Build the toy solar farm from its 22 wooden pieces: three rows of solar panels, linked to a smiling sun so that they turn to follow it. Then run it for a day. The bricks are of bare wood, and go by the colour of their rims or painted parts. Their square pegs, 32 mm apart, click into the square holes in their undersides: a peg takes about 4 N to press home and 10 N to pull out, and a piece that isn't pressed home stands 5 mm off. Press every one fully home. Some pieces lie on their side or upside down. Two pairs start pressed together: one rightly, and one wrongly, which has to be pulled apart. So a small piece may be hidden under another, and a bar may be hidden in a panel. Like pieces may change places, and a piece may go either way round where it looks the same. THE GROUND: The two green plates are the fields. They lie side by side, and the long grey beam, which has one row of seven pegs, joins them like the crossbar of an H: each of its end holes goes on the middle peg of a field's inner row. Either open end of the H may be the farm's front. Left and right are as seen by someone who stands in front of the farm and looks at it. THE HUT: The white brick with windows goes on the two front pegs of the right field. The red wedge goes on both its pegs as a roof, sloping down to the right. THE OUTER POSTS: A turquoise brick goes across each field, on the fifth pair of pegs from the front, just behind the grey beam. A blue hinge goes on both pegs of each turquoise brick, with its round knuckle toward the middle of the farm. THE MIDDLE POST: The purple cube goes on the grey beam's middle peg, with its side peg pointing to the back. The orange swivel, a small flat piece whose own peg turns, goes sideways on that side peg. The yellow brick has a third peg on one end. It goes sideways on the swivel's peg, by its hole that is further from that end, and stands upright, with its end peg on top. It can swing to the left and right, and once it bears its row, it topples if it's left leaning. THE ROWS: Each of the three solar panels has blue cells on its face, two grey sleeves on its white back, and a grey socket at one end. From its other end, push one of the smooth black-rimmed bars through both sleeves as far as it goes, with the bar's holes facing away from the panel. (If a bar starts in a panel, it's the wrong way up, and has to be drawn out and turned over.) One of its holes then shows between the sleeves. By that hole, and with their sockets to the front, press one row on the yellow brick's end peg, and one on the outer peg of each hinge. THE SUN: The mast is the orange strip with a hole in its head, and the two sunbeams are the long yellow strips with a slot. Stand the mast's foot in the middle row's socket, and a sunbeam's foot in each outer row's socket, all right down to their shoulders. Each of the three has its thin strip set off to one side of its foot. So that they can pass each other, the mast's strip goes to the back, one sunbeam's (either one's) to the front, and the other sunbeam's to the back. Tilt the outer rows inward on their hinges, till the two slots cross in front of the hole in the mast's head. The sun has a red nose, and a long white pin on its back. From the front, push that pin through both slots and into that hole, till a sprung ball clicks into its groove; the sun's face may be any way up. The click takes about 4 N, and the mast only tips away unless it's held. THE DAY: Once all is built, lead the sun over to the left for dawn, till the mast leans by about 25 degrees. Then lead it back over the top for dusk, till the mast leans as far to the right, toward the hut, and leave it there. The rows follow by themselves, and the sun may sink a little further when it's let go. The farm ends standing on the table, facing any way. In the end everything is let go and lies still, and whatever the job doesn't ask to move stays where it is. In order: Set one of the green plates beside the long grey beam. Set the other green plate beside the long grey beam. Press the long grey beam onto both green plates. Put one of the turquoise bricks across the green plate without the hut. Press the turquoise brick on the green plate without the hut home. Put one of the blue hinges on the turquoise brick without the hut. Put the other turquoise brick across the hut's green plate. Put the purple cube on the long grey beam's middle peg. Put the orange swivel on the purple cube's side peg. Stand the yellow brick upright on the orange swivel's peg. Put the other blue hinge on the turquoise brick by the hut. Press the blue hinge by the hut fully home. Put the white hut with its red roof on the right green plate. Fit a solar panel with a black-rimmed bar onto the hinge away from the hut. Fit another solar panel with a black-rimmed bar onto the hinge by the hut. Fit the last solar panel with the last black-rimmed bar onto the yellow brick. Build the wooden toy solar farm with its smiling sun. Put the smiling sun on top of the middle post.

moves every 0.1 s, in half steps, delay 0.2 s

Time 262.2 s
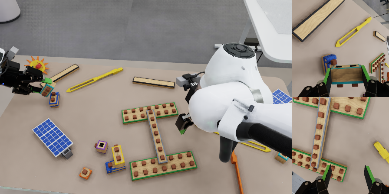C551 R538662349481598505588514545074e591551246 L405664398569568524567427513064e389555286

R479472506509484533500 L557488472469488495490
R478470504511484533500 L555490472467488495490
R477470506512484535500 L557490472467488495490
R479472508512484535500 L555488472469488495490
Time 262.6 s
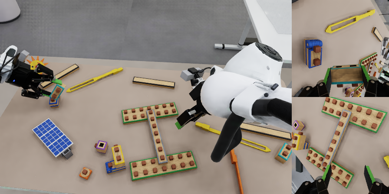C551 R533656351458590508576531556074e595551243 L417661392571569513562430536064e389554283

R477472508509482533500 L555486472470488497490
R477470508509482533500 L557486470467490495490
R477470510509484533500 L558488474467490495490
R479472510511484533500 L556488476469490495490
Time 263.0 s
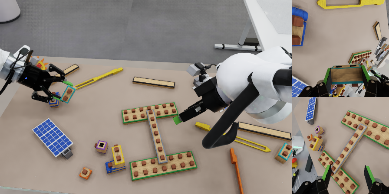C551 R528650353436577507559543568074e597551244 L429659386573569503555439557064e390553281

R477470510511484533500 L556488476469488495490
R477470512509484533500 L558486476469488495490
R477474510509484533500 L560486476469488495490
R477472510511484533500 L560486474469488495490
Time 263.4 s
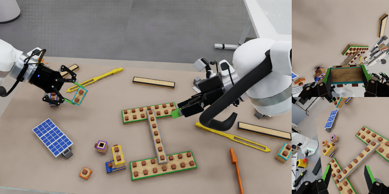C551 R523644354419559503539550578074e597551248 L442656380576565493547453575064e391553281

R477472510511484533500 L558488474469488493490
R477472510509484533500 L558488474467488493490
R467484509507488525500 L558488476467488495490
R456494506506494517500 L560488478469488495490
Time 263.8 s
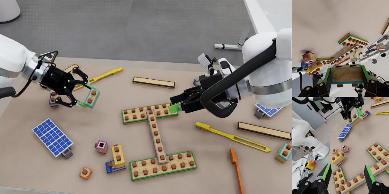C551 R518638356407537496516550585074e594552255 L454653374579559486538471588064e392553281

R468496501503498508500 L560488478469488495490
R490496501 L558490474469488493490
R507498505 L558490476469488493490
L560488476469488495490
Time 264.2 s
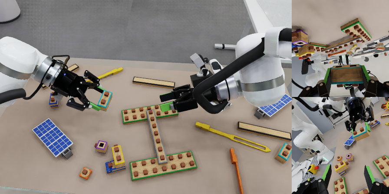C551 R511636357404528492507549587074e590554261 L467650368583552480528492596064e394553281

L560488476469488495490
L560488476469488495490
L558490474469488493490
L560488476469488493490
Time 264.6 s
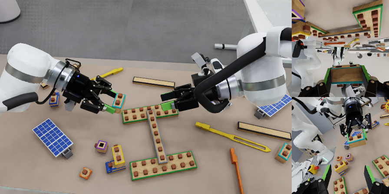C551 R512636357404527492507549587074e590554261 L479647363587543476519514597064e396554281

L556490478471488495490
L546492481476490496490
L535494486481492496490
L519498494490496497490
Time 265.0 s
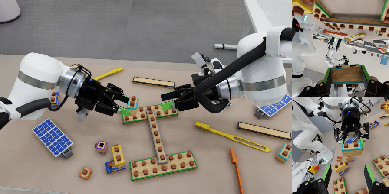C551 R512636357404527492507549587074e590554261 L491645357591534475512535593064e398554281

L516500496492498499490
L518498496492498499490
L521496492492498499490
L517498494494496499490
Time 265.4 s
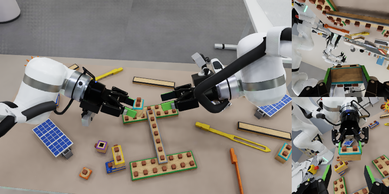C551 R512636357404527492507549587074e590554261 L495644355592530475510543590064e399554281

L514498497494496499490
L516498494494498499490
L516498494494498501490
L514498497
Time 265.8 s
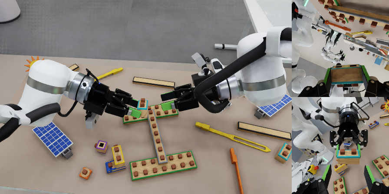C551 R512636357404527492507549587074e590554261 L498643354593528476509547588064e400554281

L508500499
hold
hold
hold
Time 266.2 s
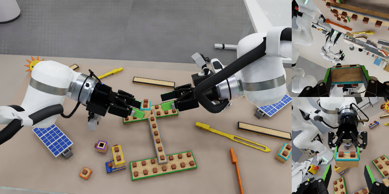C551 R512636357404527492507549587074e590554261 L500643353593527476508549587064e400554281

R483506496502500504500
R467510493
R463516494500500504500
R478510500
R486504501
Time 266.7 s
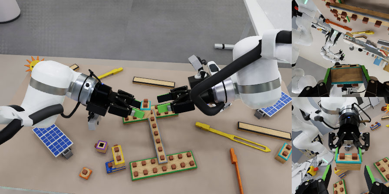C551 R508638356404525492506548587074e589554262 L500643353593527476508549587064e400554281

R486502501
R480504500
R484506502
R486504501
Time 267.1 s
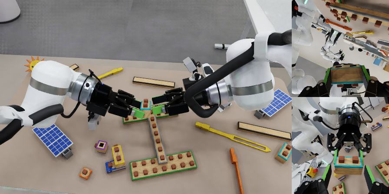C551 R504639355403525493506548587074e587554263 L500643353593528476508549587064e400554281

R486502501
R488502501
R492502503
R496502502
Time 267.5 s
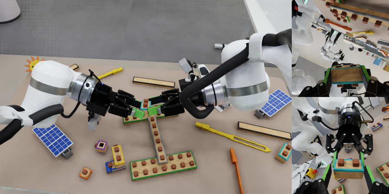C551 R501639355403525493506548587074e586555263 L500643353593528476508549587064e400554281

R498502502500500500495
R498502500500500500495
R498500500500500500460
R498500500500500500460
